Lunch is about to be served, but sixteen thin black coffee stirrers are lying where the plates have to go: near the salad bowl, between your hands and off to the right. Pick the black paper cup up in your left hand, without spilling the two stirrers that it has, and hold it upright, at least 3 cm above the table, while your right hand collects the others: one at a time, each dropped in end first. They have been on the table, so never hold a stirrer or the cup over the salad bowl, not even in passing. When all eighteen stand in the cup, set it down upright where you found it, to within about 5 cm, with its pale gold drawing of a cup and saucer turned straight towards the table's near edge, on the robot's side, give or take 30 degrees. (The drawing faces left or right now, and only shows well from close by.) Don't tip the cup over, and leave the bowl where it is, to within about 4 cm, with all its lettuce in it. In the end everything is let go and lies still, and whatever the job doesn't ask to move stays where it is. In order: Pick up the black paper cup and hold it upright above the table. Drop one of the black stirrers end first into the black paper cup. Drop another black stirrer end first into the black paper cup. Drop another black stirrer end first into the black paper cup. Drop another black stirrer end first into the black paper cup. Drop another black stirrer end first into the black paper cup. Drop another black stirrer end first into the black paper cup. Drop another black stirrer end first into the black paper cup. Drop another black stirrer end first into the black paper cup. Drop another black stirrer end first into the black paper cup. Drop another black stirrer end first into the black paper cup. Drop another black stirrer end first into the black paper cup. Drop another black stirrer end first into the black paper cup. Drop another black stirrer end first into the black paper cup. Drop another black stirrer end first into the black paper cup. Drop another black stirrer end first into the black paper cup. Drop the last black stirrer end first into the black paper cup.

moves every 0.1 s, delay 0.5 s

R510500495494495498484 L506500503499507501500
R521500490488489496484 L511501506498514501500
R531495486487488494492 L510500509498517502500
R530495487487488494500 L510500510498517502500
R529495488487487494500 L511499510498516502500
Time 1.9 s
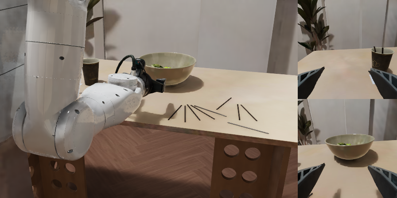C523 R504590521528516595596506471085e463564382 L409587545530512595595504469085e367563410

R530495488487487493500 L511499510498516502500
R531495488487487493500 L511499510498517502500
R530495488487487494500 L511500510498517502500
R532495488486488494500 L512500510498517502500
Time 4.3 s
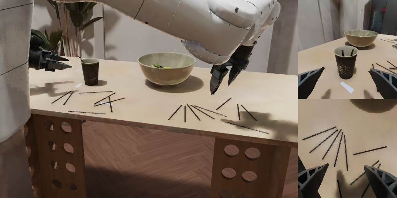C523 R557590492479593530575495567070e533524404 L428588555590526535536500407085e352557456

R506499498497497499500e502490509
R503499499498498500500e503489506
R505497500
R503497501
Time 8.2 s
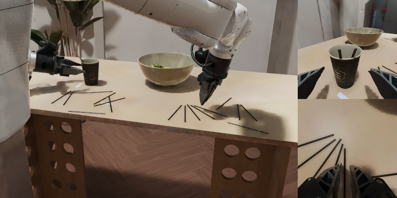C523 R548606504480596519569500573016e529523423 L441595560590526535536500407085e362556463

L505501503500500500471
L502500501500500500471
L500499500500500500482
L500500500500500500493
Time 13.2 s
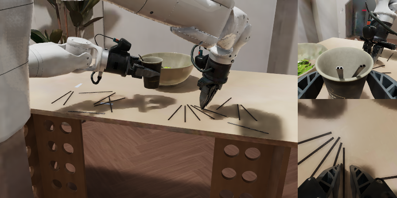C523 R548610504480596519569500573016e529523424 L509585521595526516516500401063e391559455

R499503499
R499503499
R499503499
R499503499
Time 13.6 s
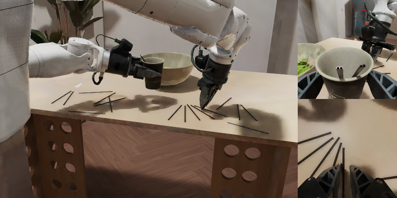C523 R548610505480596519569500573016e529523424 L510585520595526516516500401063e392559455

R498503499
R498503499
R499503499
R499503499
R498503499
R498502499500501500489
R499502499500501500489
R500492498
R500482498
R491465501505500506500
R481453504512500512500
R490470500508500507500
R501492496
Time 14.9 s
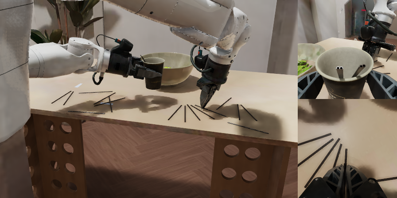C523 R547610505480596519569500572003e529523423 L511585520595526515516500401063e392559455

hold
hold
hold
hold
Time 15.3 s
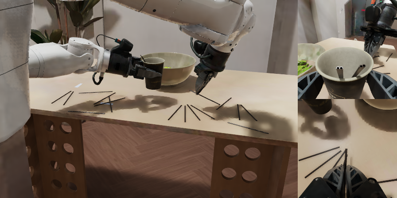C523 R543597505471592527569500572003e532520417 L511585520595526515516500401063e392559455

hold
R490481505506502505500
R480463511512504510500
R480456512514504511500
R480458510513504511500
R480458511513504511500
R479459511513504511500
R477460511513504511500
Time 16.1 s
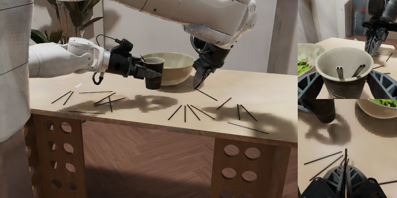C523 R539591507466588534570499571003e534519412 L511585520595526515516500401063e392559455

R476462511513504510500
R474464513513504510500
R472466514512504511500
R468469515512503512500
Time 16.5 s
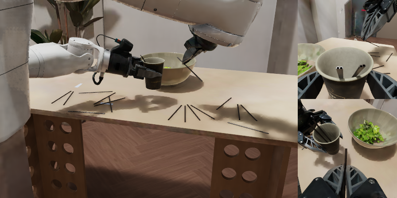C523 R530572513455572553575498567003e536517403 L511585520595526515516500401063e392559455

R466470517513503511500
R466480516512503511500e492521496
R466489513512503510500e490525498
R477512506507502508500
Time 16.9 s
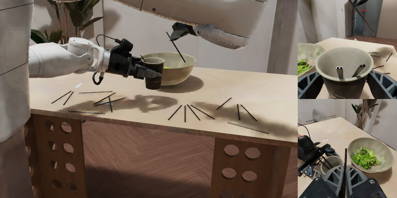C523 R520555519449553568579497561003e536517397 L511585520595526515516500401063e392559455

R487529498502500504500
R497533497
R499528497
R500522497
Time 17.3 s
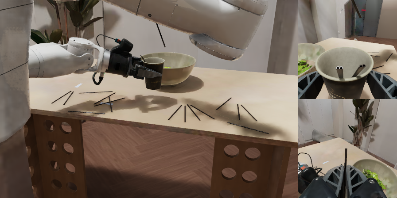C523 R508544526447531579583498556003e534522395 L511585520595526515516500401063e392559455

R499513498
R499511498
R500511499
R500512498
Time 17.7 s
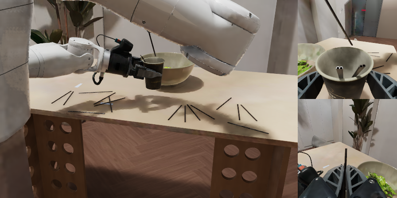C523 R503552526446524581583499556003e532527394 L511585520595526515516500401063e392559455

R499510499
R499509499
R499507499
R499501499500500501513
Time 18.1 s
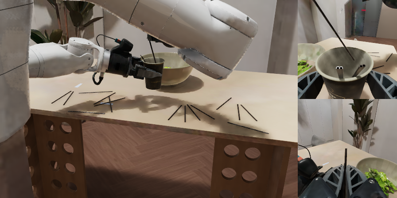C523 R503558526446524581583499555003e531529394 L511585520595526515516500401063e392559455

R499496499500500501513
R500495500500500500508
R501497501
hold
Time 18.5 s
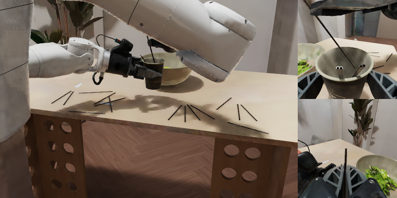C523 R504561525446525581583499555003e530530394 L511585520595526515516500401063e392559455

hold
hold
R513497494494501496500
R526494488488501492500
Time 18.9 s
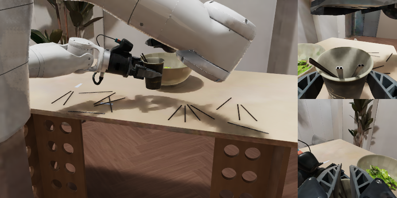C523 R503561525446525581583500556015e530530393 L511585520595526515516500401063e392559455

R533491485486501490500
R533494486485502489500
R531502487484501489500
R528508487485501489500
R527514489485502490500
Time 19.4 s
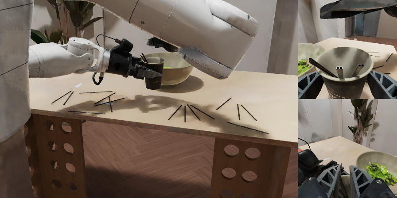C523 R506561523448532579583501555015e532527393 L511585520595526515516500401063e392559455

R525518490485501490500
R522521492485501491500
R519521493486501491500
R519522494486501491500
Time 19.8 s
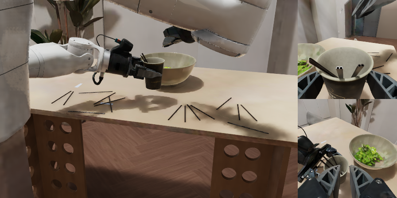C523 R519562517456557569585501553015e535519393 L511585520595526515516500401063e392559455

R519523493486501491500
R516524494487501492500
R515525495488501493500
R512528496490501494500
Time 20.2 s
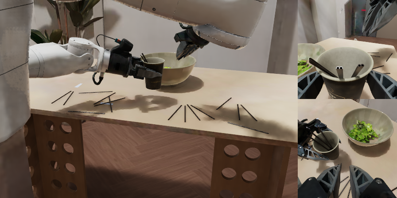C523 R529572511467578554586501551015e536517398 L511585520595526515516500401063e392559455

R509530497491501495500
R505530497493500497500
R501526499496500499500
R501522499
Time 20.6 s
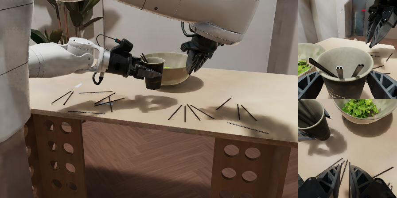C523 R538583507479591537587500549015e536517406 L511585520595526515516500401063e392559455

R500514499498500500500
R499512498
R498511500
R499512500
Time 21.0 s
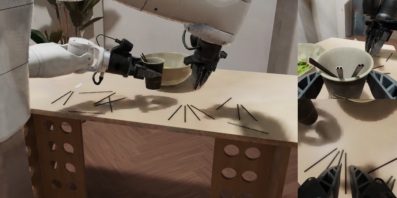C523 R542594505486595526588500548015e534519412 L511585520595526515516500401063e392559455

R499511499
R498510499
R498510499
R498509500
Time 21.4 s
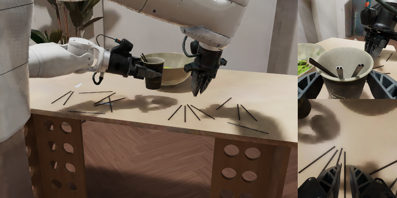C523 R542600505486596525588500548015e533521414 L511585520595526515516500401063e392559455

R499509500
R499506500
R498503499
R498501499
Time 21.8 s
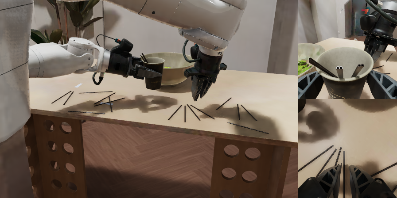C523 R543603505487596525588500548015e532522415 L511585520595526515516500401063e392559455

R498501500
R500501499
hold
R500508499
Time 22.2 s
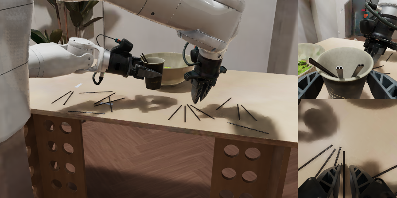C523 R543606505486596525588500548015e531523415 L511585520595526515516500401063e392559455

R500514499
R498514499
R497510500
R498505500500500499490
R498503500500500499490
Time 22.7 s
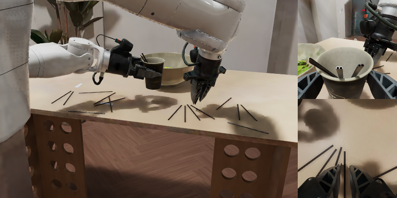C523 R542606505486596525588500548015e531524415 L511585520595526515516500401063e392559455

R498503499
R500502498
R500502498
R499502498
